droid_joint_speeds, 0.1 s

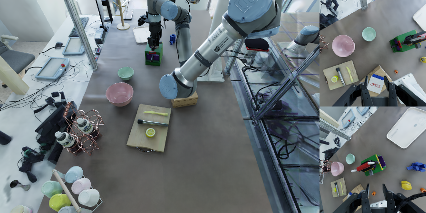R joints 42 -76 141 -96 114 99, 368 -237 340, 22 30 -93, -48 -80 -37, 44. L joints -48 -140 -119 -46 -121 -24, 441 163 359, 0 1 -100, -47 -88 0, 55. Camera 397 1114 1000, 1 -59 -81, -100 -2 1

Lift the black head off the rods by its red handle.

[-0.31, -0.57, 0.05, 1.33, -0.30, 1.52, 0.49, 0.18, -0.48, 0.63, -0.24, 0.12, 0.76, 0.38]
